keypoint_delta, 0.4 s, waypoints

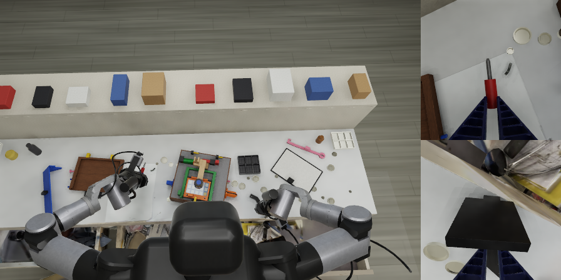R 243 1327 286, -6 99 11, -85 0 -52, 15. L -312 1270 420, 12 82 56, 94 10 -34, 14. Camera 1341, 1 91 42, 100 -1 0

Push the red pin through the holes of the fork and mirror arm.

R500500500487500492513500508 L534486507517480517553475519
